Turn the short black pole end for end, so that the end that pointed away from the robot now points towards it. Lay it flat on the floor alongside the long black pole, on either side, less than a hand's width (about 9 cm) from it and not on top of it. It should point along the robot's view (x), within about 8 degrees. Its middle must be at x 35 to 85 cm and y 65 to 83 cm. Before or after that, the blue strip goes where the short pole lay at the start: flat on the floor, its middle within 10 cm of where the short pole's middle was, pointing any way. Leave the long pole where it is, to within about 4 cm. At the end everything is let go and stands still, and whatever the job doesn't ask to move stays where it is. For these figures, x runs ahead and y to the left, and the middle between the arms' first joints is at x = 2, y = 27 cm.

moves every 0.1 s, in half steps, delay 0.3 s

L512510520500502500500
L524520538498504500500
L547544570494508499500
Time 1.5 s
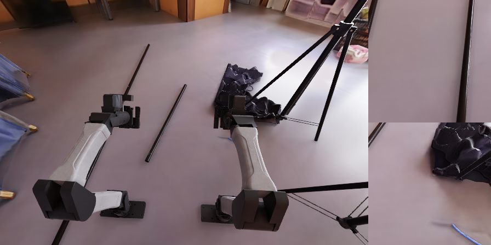C550 R545644372506566575600498495074 L430647376504568573600502493074

L562568591488510500500
L569582604486508501495
L569582604486508501495
L567576605488506500495
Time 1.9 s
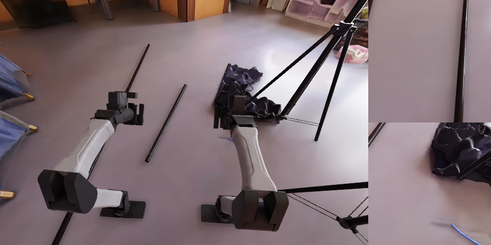C550 R545644372506566575600498495074 L435649384507566575599502489074

L565572605490506502500
L567574607492508502493
L569578606492508502500
L569586604490508502494
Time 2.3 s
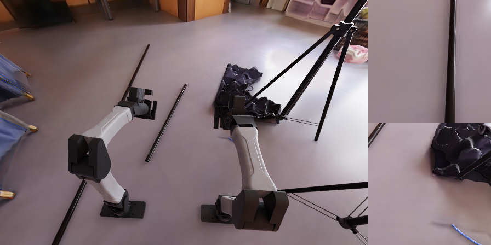C550 R545644372506566575600498495074 L447661402512570570598501482066

L568590602488510502500
L564594593488510502500
L562598583488510502500
L546590554488510502500
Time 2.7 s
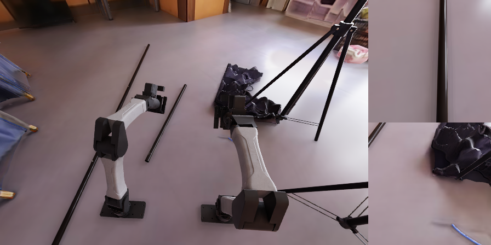C550 R545644372506566575600498495074 L458670422516571568597501477058

L533580530488508502500
L518558507490506502500
L510542500492506502500
L509534494492506502500
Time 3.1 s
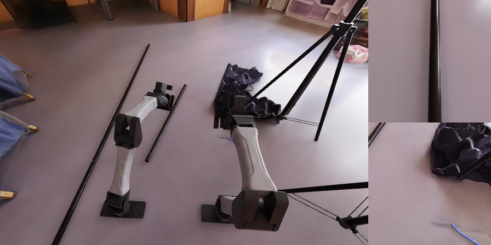C550 R545644372506566575600498495074 L466681436518573566596500474057

L509534494493504504500
L507538492493504504500
L506542491491504504500
L504540491491504504500
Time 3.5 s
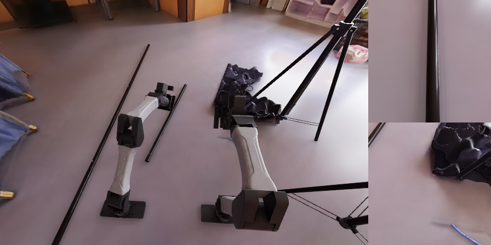C550 R545644372506566575600498495074 L467682437518573566596500473057

L505532493492502502500
L504512497
L502496502
L500490502
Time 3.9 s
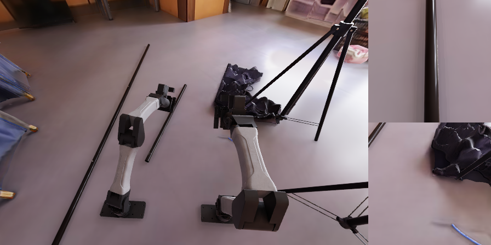C550 R545644372506566575600498495074 L468688436518576562596501471057

L500490502
L500492500
L500492500
L500492500
L500492500
L500492500
L500492500
L500492500
L500494500
L500494500
L500494500
L500494500
L500494500
L500494500
L503508505
L504524511
L506540511
L506556509
L502570500
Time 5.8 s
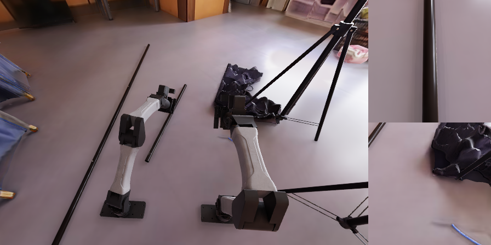C550 R545644372506566575600498495074 L468688436519576562596500471057

L498588488489498504500
L496592482487498505500
L497586484487498505500
L497578484487498505500
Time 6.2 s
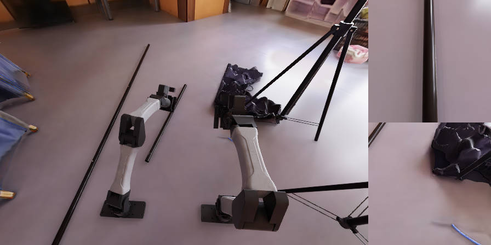C550 R545644372506566575600498495074 L469687440520572567596500471057

L495572487487498505500
L495572487487498505500
L495572487486498503500
L495572487486498503500
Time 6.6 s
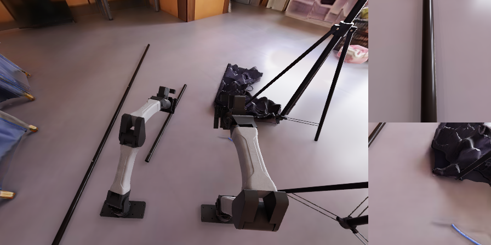C550 R545644372506566575600498495074 L470689439520572567596500471057

L495564487488498502500
L496542489493498504500
L497514496
L501494504
L499490504
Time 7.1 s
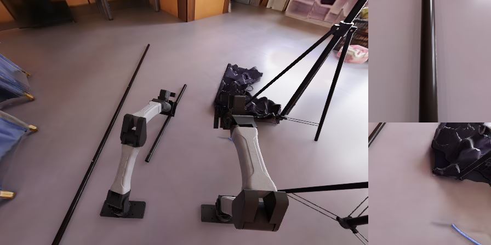C550 R545644372506566575600498495074 L469699437519577562596500471057

L499490504
L498492502
L498492502
L500492502
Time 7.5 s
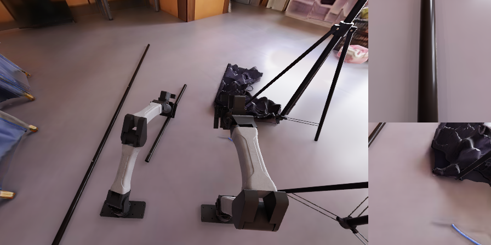C550 R545644372506566575600498495074 L469699437518576562596500471057

L500494500
L500494500
L500494500
L500494500
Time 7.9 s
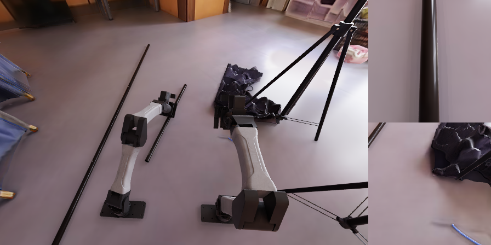C550 R545644372506566575600498495074 L469699437518576562596500472057

L500494500
L500494500
L500494500
L500494500
L500494500
L500494500
L500494500
L500494500500500498460
L500494500500500500460
L500494500500500500460
L500494500500500500478
L500494502500500498480
L500494502500500498480
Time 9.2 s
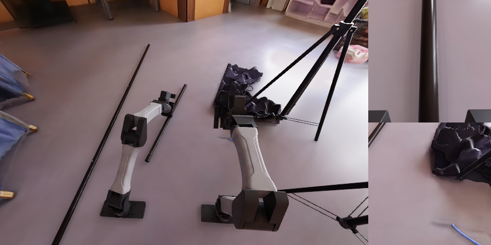C550 R545644372506566575600498495074 L469699437518576562596501472021

L500494502502502498480
L500472500502500498490
L499450496500496500490
L495432477502476500490
L495414466510456498490
L490422451512438498490
